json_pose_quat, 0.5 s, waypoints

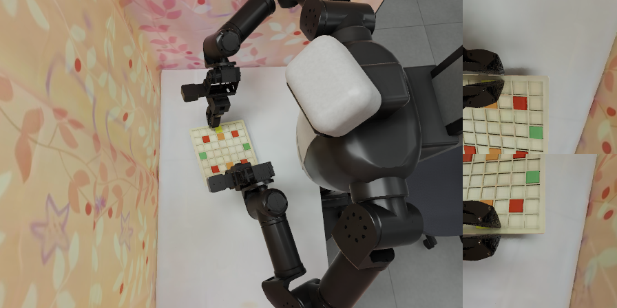R 336 -183 77, 26 26 -93, 26 -95 -19, 9. L 290 27 76, 33 -13 -93, 14 -97 19, 9. Camera 296 221 1175, -2 -25 -97, -100 10 0
{"right": {"position": [0.336, -0.183, 0.077], "rotation": [0.114, -0.976, -0.114, -0.145], "gripper": 0.009}, "left": {"position": [0.290, 0.027, 0.076], "rotation": [0.081, 0.980, 0.085, 0.162], "gripper": 0.009}}

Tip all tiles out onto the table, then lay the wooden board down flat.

{"right": {"position": [0.340, -0.179, 0.099], "rotation": [0.132, -0.961, -0.113, -0.217], "gripper": 0.003}, "left": {"position": [0.304, 0.015, 0.101], "rotation": [0.087, 0.966, 0.059, 0.235], "gripper": 0.004}}
